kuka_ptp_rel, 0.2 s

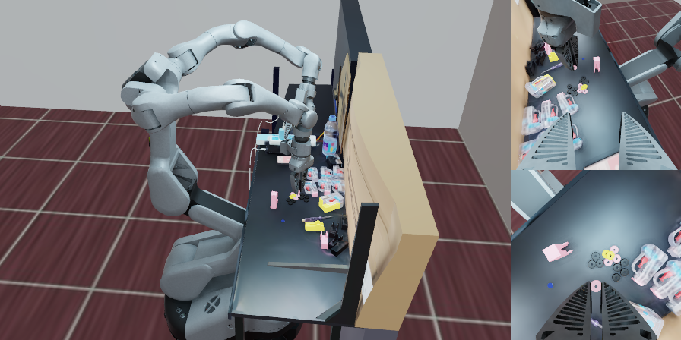R joints 26 -3 -136 -74 38 0 57, 524 6 83, 0 0 -100, 64 77 0, 17. L joints -32 48 150 -66 -63 -27 -75, 502 232 191, -16 -55 -82, -96 28 0, 85. Camera 511 -1551 1239, -9 82 -56, 99 10 0

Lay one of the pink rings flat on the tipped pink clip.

R: PTP_REL {A1 0.85, A2 -1.40, A3 1.99, A4 -0.97, A5 -0.88, A6 -0.63, A7 1.79}
R: GRIP(14.3)
L: GRIP(85.4)
